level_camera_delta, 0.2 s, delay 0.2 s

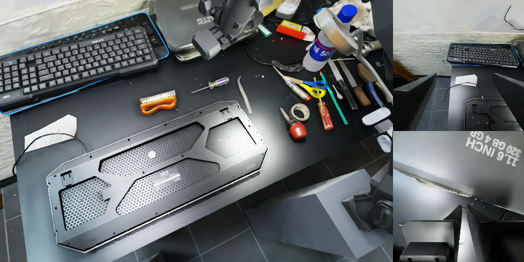R 66 440 436, -19 96 22, 76 0 65, 6. L -353 198 94, -32 64 70, 91 -2 42, 86. Camera 493, 1 92 39, 100 -1 0

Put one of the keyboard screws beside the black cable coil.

R609515534487484494498 L500500500500500500500
